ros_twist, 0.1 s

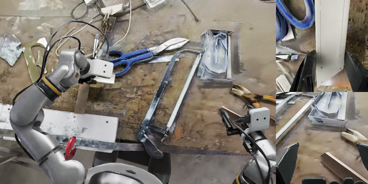R 300 -271 112, 72 34 -61, 40 -92 -5, 82. L 301 195 54, 1 -20 -98, -99 -14 2, 35. Camera 152 4 802, 18 5 -98, 25 -97 0

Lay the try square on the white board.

right_twist: {linear: {x: 0.000, y: 0.000, z: 0.000}, angular: {x: 0.00, y: 0.00, z: 0.00}}
right_gripper: {position: 0.082}
left_twist: {linear: {x: -0.012, y: 0.022, z: 0.001}, angular: {x: 0.02, y: -0.03, z: 0.21}}
left_gripper: {position: 0.000}
